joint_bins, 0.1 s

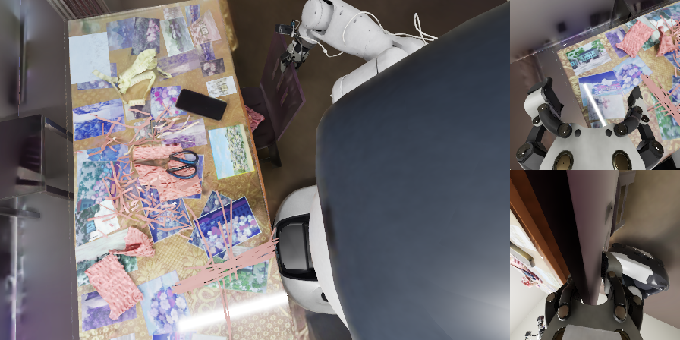R joints -133 -58 148 -81 -3 17 67, 73 -639 6, 36 7 -93, -91 -19 -37, 22. L joints 82 -84 -116 -117 61 -35 -70, 459 343 197, 78 -22 -59, -29 -96 -2, 121. Camera 226 1 891, -2 -28 -96, -100 6 0

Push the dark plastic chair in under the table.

133 126 123 118 127 142 122 0 128 128 128 128 128 128 128 255
